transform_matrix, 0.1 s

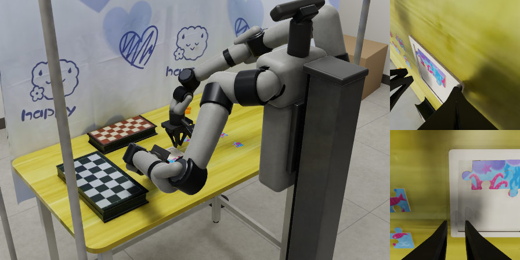R 434 77 34, 0 0 -100, 0 100 0, 19. L 371 183 13, 36 -67 -65, -9 67 -74, 0. Camera -818 1024 969, 67 -55 -49, -64 -77 0
right matrix: -1.000 -0.003 -0.001 0.434 -0.003 1.000 0.003 0.077 0.001 0.003 -1.000 0.034; gripper: 0.019
left matrix: -0.931 -0.085 0.356 0.371 -0.317 0.672 -0.669 0.183 -0.182 -0.736 -0.652 0.013; gripper: 0.000

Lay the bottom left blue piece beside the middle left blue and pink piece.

right matrix: -1.000 -0.002 -0.004 0.416 -0.002 1.000 0.004 0.129 0.004 0.004 -1.000 0.030; gripper: 0.020
left matrix: -0.938 -0.117 0.327 0.357 -0.313 0.692 -0.650 0.186 -0.150 -0.712 -0.686 -0.007
